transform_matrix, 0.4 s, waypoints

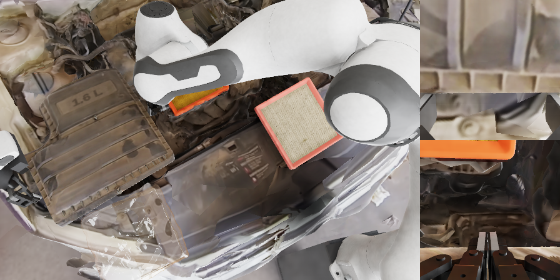R 511 88 96, -13 21 -97, -92 -38 4, 1. L 352 420 109, 2 -15 -99, -92 -39 4, 85. Camera 39 16 896, 39 -8 -92, -20 -98 0
right matrix: 0.360 -0.924 -0.126 0.511 -0.901 -0.380 0.210 0.088 -0.242 0.038 -0.969 0.096; gripper: 0.001
left matrix: 0.395 -0.919 0.016 0.352 -0.908 -0.393 -0.146 0.420 0.140 0.043 -0.989 0.109; gripper: 0.085

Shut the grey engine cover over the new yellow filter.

right matrix: 0.360 -0.924 -0.128 0.507 -0.894 -0.381 0.237 0.100 -0.267 0.029 -0.963 0.105; gripper: 0.000
left matrix: 0.384 -0.923 0.028 0.357 -0.910 -0.384 -0.154 0.409 0.153 0.034 -0.988 0.113
